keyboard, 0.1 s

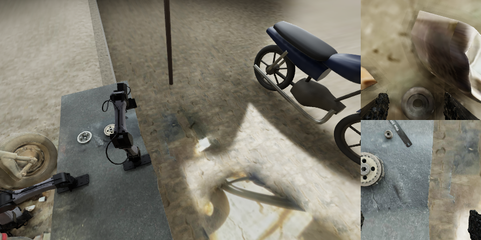R -372 939 794, -16 90 41, 93 0 36, 94. L -1145 1495 200, -36 88 31, 64 0 77, 51. Camera 1509, 0 81 59, 100 0 0

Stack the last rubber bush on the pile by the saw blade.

L> d1 w1 l1 x29
